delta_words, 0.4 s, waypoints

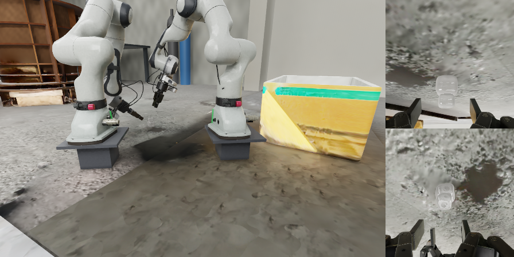R -267 286 1404, -38 91 -18, 41 0 -91, 56. L -361 360 1361, 67 64 38, -50 0 87, 70. Camera 435, 0 31 95, 100 0 0

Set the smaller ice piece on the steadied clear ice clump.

R left 3 down 3 away 3 tipaway 0 close 1 L right 1 down 2 near 1 tipaway 0 open 1
